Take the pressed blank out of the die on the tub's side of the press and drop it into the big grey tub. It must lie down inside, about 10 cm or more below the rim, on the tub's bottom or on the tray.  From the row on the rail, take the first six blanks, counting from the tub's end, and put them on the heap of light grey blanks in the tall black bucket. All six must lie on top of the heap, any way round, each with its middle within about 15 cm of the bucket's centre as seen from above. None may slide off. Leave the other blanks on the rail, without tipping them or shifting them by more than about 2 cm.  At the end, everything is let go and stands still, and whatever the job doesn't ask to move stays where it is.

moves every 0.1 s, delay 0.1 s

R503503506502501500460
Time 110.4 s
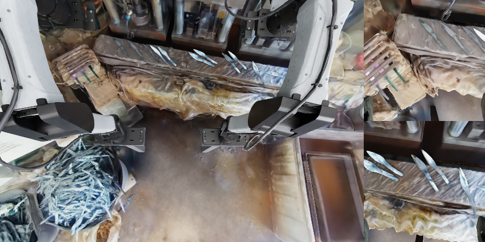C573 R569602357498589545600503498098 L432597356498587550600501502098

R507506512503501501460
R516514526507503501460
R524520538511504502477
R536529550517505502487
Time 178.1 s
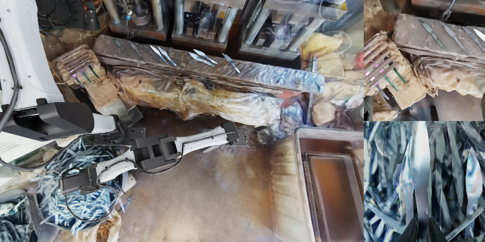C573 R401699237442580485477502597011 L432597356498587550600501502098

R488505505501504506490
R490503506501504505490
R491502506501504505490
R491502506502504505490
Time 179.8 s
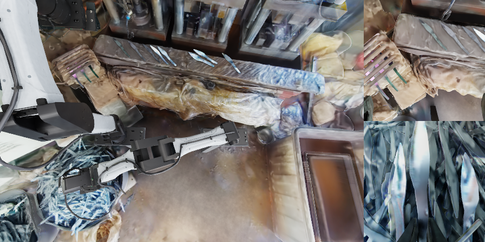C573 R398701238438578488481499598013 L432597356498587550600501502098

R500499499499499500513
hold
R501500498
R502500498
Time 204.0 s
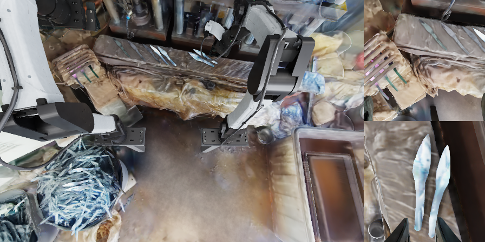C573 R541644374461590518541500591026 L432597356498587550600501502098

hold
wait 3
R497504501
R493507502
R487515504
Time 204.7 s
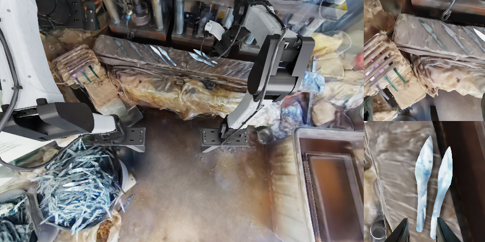C573 R541644374460590517540501592026 L432597356498587550600501502098

R483522505
R484526507
R487527508
R492524508500503499500
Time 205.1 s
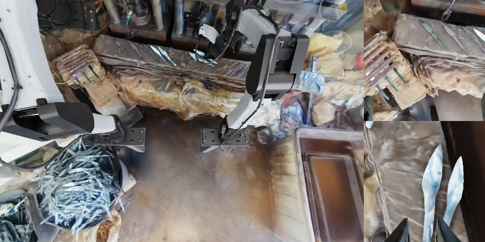C573 R535650374459590516538501592026 L432597356498587550600501502098

R495521508500503499500
R499518507501503498500
R500516505500503498500
R501515503
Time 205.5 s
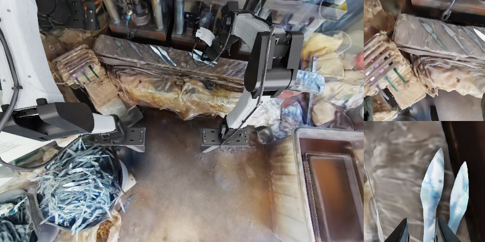C573 R534654375458589516539501592026 L432597356498587550600501502098

R501513503
R502512502
R502510501
R502509501
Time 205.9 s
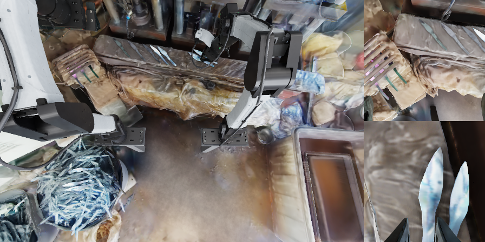C573 R533655376458589517540501592026 L432597356498587550600501502098

R502509500
R502509500
R501508500
R501505501
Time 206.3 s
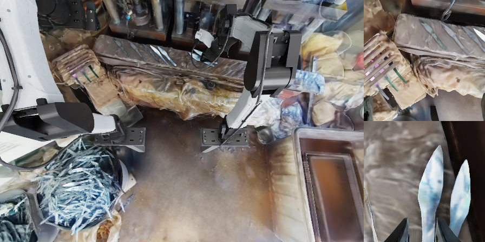C573 R534657376460590517541501591026 L432597356498587550600501502098

R501502501
hold
hold
hold
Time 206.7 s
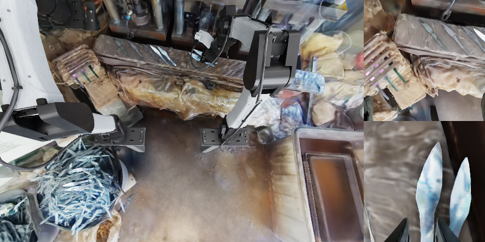C573 R534658376461590517541501591026 L432597356498587550600501502098

hold
R500503500
R501507501
R500510501
R500511502
R500509502
R500506502
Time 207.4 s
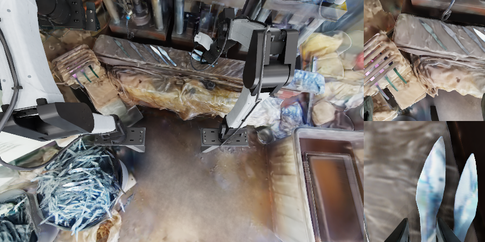C573 R534661376461591516541502591026 L432597356498587550600501502098

R500505502
R500505502
R501505501
R501505501
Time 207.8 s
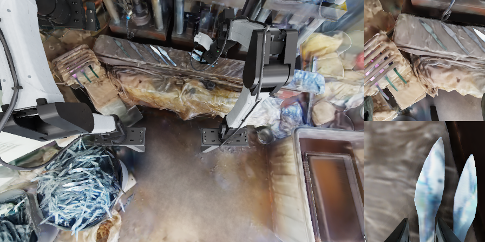C573 R534661376460590517541501591026 L432597356498587550600501502098

R501505501
R501505500
R501505500
R501505500
R501505500
R501505500
R501505500
R501505500
R501505500
R501505500500499500475
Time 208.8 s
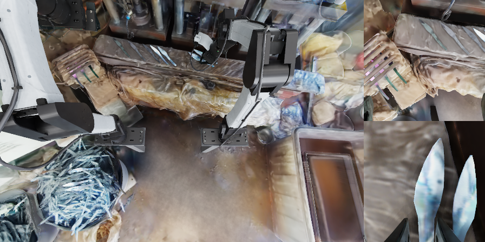C573 R534661376460590517541501591026 L432597356498587550600501502098

R501505500500499500475
R502505500500500499487
R502505500500500499487
R502505500500500499487
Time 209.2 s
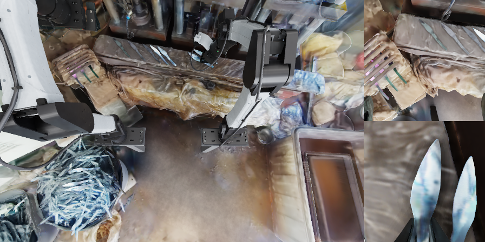C573 R533661376460590517541501591014 L432597356498587550600501502098

R503500499
R504496499
R509482498
R513468496
R517452495
R519439494
R515442492503498500490
R510452489502498501490
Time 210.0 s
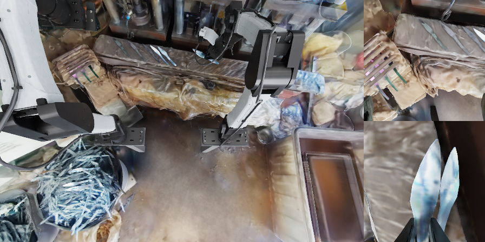C573 R539650377461590518543500590014 L432597356498587550600501502098

R504469488
R501479490
R500481494502498501490
R500480497503498501490
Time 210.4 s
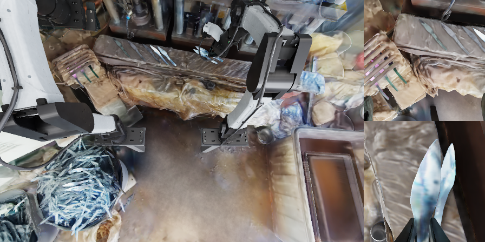C573 R541647374462591515542503591014 L432597356498587550600501502098

R500480499504499501490
R499481500504499501490
R499487501503499502490
R498494500
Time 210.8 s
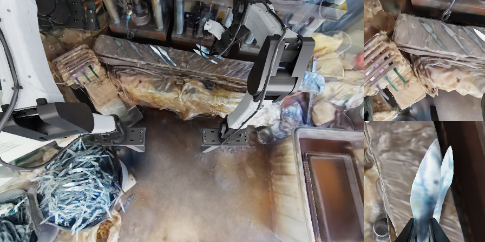C573 R541642374461591518541500591014 L432597356498587550600501502098

hold
R498502500
R499502501
R499502501
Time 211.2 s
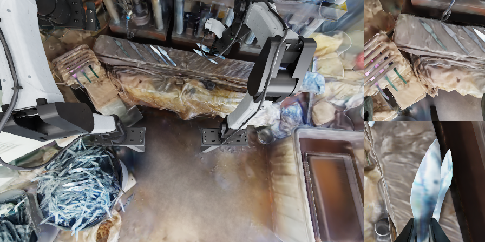C573 R541641373460590517540500591014 L432597356498587550600501502098

R500502501
R500502501
R500502501
R500502501
R500502501
R500502501
R493502497
R487501494500499499490
R471500483499498498490
R457499472498497497490
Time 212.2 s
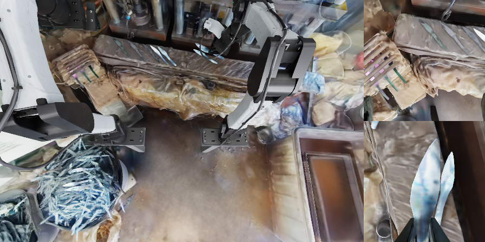C573 R537642372459590516538501592014 L432597356498587550600501502098

R446495458499497495490
R443493451500499494490
R446494443501501495490
R451497441501502495490
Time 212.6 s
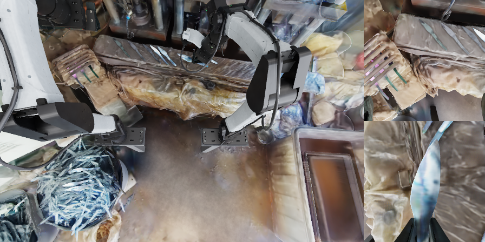C573 R516640355460591509527502596014 L432597356498587550600501502098

R460500438502504496490
R465501437503504497490
R473502433504505499490
R477502432504505501490
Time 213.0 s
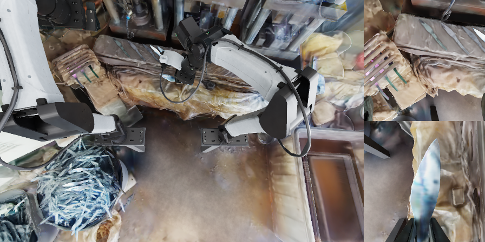C573 R501640330462592506520501598014 L432597356498587550600501502098

R484504432504505503490
R487505434504505505490
R483506439503502507490
R476505445503499508490
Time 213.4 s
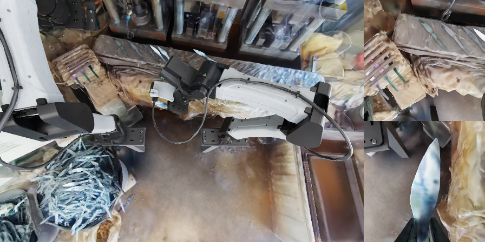C573 R496642302459591503510501599014 L432597356498587550600501502098

R463504449502494508490
R453503449502489507490
R448505445502485507490
R444502441503483509490
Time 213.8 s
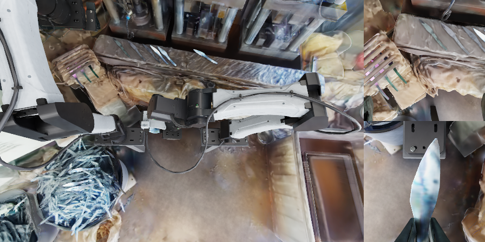C573 R487647281460591493491503600014 L432597356498587550600501502098

R445498437502483511490
R446498436501484512490
R442498443501489512490
R437497449500493512490
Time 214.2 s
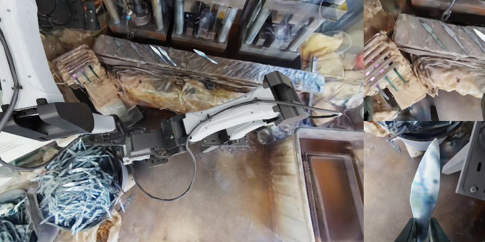C573 R475650258460590483468503595014 L432597356498587550600501502098

R424497462500499512490
R415498471500503513490
R409504479500506513490
R409510482500507512490
